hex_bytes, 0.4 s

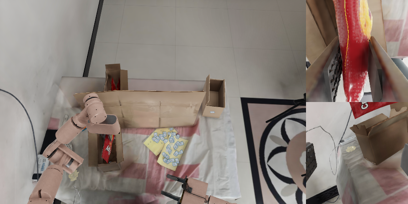R 67 1186 223, -94 5 35, 35 30 89, 82. L -219 1106 428, 4 100 -9, 99 -5 -10, 20. Camera 1398, 0 87 49, 100 0 0

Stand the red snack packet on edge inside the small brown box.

80080080080080080001387C6CA7A085B86352AC93
